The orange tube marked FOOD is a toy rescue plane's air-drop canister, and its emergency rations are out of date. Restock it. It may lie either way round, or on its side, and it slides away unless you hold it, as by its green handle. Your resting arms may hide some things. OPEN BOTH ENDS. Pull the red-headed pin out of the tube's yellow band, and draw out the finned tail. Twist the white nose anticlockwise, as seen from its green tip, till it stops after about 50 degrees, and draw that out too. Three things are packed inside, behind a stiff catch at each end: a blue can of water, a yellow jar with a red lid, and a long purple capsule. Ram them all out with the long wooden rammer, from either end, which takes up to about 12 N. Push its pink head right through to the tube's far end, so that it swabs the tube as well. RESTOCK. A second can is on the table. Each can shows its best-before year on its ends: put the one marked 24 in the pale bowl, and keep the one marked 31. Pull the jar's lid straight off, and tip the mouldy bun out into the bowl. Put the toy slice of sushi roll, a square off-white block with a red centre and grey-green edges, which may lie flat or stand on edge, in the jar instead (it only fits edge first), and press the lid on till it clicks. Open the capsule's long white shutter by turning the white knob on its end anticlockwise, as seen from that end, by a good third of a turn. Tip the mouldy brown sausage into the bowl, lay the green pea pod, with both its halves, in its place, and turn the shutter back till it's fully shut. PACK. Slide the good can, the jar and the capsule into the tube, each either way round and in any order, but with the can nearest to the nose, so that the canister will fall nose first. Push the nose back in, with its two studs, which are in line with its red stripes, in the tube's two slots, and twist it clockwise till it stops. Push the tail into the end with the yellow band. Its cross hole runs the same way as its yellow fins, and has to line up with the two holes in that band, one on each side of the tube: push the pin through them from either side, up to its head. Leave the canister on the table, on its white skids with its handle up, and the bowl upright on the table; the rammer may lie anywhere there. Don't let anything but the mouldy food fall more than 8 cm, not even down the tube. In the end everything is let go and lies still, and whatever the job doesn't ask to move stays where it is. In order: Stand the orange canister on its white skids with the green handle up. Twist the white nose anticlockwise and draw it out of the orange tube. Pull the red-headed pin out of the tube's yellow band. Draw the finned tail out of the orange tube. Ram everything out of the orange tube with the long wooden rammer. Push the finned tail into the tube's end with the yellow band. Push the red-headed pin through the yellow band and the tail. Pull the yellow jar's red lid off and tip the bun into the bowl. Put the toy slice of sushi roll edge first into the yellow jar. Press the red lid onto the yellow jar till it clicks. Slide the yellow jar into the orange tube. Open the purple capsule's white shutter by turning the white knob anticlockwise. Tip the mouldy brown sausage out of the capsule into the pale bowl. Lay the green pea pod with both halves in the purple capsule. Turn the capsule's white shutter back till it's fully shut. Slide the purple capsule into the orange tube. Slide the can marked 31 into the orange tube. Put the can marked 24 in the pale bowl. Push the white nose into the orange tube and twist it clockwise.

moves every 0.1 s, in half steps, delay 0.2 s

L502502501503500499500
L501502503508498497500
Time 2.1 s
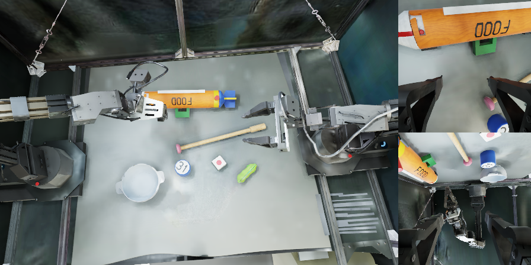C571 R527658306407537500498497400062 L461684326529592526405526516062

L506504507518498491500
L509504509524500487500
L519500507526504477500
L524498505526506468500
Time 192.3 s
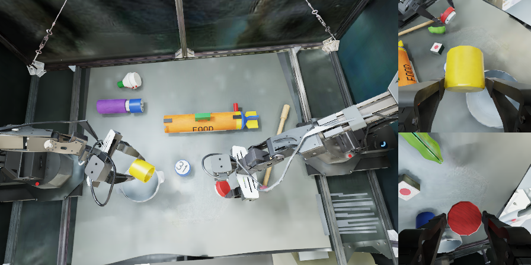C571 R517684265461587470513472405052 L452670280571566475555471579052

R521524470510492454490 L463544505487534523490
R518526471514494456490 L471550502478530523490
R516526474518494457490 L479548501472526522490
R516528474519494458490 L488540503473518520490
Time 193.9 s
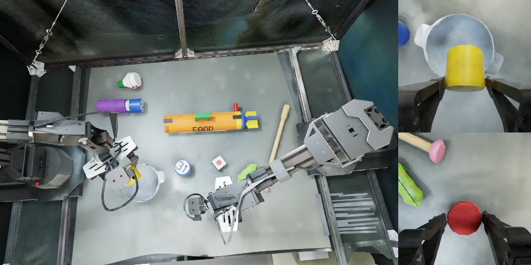C571 R526702256527596501509498400052 L441684280513597480580502560052

L512492497538502527490
L514492498538502527490
L515492496539502525490
L516492494539500525490
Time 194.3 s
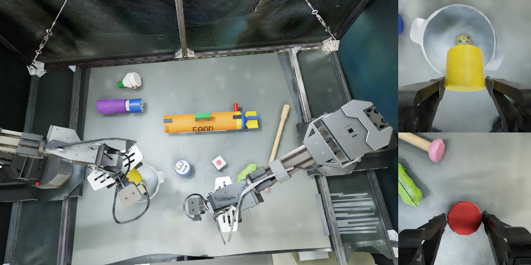C571 R527702256527596501509499400052 L442684279496600503580502560052

L515492492537500524490
L514492493532500521490
L513494495529500518490
L510494498521498512490
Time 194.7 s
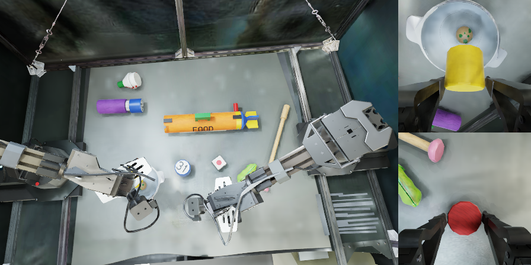C571 R526702256528596501509499400052 L443683278482595524581501559052

L508494497515500507490
L507496499507498503490
L507496499
L507498499
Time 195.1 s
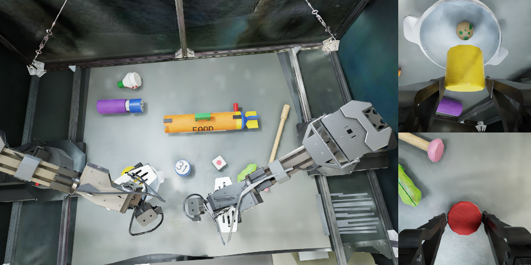C571 R526702256528596501509499400052 L444683278476591533581500558052

L507498499
L506498501
L506496501
L506496501
L506496501
L506496501
L506496501
L504498500
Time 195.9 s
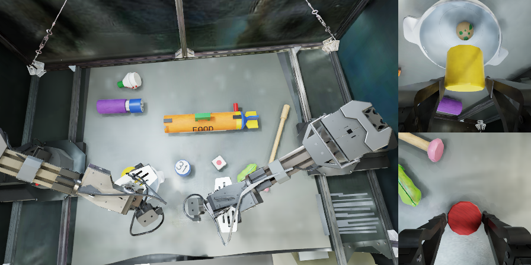C571 R526702256528596501509499400052 L444683278476591534581500559052

hold
hold
hold
hold
